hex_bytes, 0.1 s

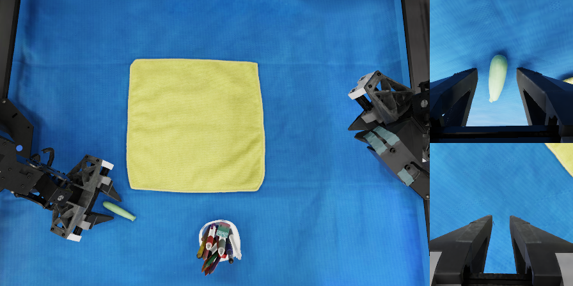R 254 624 162, -37 93 1, -69 -28 67, 14. L -200 776 43, 40 90 -16, 36 0 93, 32. Camera 791, 1 98 22, 100 -2 0

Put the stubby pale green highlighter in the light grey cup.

800800800800800800CB98027FA804800800800808
